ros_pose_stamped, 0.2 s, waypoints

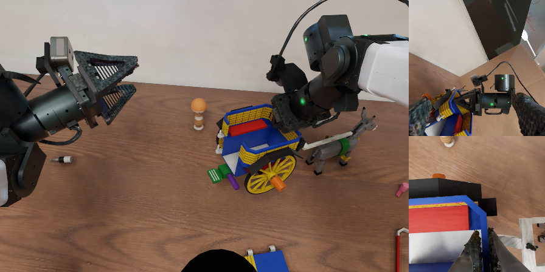R 408 -126 185, 41 27 -87, 48 -88 -5, 5. L 340 155 315, 68 -73 10, -41 -26 87, 77. Camera -25 2 567, 70 4 -71, 9 -100 3
right_pose: {position: {x: 0.4079, y: -0.1262, z: 0.1846}, orientation: {x: -0.938, y: -0.234, z: -0.241, w: 0.085}}
right_gripper: {position: 0.0047}
left_pose: {position: {x: 0.3402, y: 0.1548, z: 0.3146}, orientation: {x: 0.665, y: 0.083, z: 0.436, w: 0.601}}
left_gripper: {position: 0.0774}

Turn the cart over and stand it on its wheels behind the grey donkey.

right_pose: {position: {x: 0.4050, y: -0.1434, z: 0.1728}, orientation: {x: -0.940, y: -0.228, z: -0.245, w: 0.060}}
right_gripper: {position: 0.0000}
left_pose: {position: {x: 0.3402, y: 0.1548, z: 0.3148}, orientation: {x: 0.664, y: 0.082, z: 0.436, w: 0.601}}
left_gripper: {position: 0.0779}
